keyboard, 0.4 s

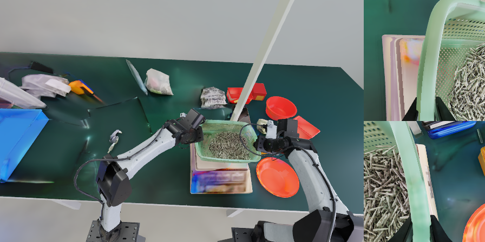R 373 660 392, -13 84 53, 97 22 -12, 15. L 88 656 431, 39 80 45, 91 -42 -3, 15. Camera 865, 2 78 63, 100 -3 0

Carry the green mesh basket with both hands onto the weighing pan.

R> a1 f28 s1 x15 L> a1 f28 s1 x15
